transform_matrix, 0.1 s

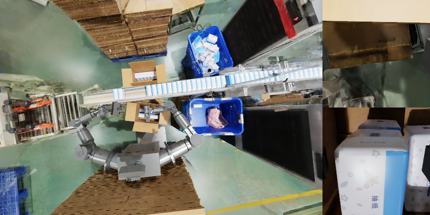R 288 -34 188, -8 2 -100, 97 -21 -9, 64. L 416 295 308, -13 -50 -86, -98 19 3, 65. Camera 336 -214 1592, 4 -1 -100, -10 -99 0
right matrix: 0.207 0.975 -0.083 0.288 0.978 -0.206 0.021 -0.034 0.003 -0.086 -0.996 0.188; gripper: 0.064
left matrix: -0.145 -0.981 -0.125 0.416 -0.845 0.189 -0.501 0.295 0.515 0.033 -0.857 0.308; gripper: 0.065

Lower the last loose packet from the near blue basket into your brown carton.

right matrix: 0.209 0.974 -0.083 0.289 0.978 -0.208 0.022 -0.034 0.004 -0.086 -0.996 0.199
left matrix: -0.145 -0.981 -0.125 0.416 -0.845 0.189 -0.500 0.294 0.514 0.033 -0.857 0.308; gripper: 0.064
